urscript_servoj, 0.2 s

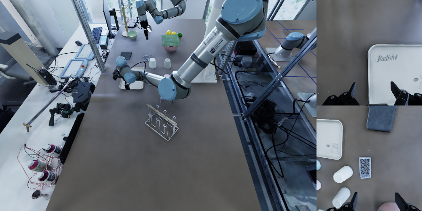R joints 57 -59 96 -100 138 35, 546 -293 200, -17 14 -98, 10 -98 -16, 88. L joints -52 -136 -57 -122 -131 -56, 671 234 60, 0 -20 -98, 0 -98 20, 88. Camera 376 1125 1004, 3 -58 -81, -100 -4 -1
servoj([0.9924, -1.0241, 1.6721, -1.7533, 2.4135, 0.6033]) # right
rq_move(0) # right
servoj([-0.9150, -2.3689, -0.9926, -2.1371, -2.2944, -0.9777]) # left
rq_move(0) # left

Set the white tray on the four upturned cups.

servoj([0.9471, -0.9030, 1.4551, -1.5657, 2.3654, 0.7169]) # right
